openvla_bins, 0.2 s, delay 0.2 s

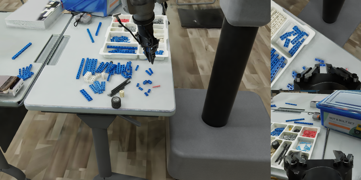R 121 -468 1255, -79 55 28, -17 -62 76, 88. L 56 -104 924, 17 66 73, 55 55 -63, 15. Camera 568, 0 -77 -64

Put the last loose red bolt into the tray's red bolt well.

128 128 128 128 128 128 255 130 135 123 127 134 133 41
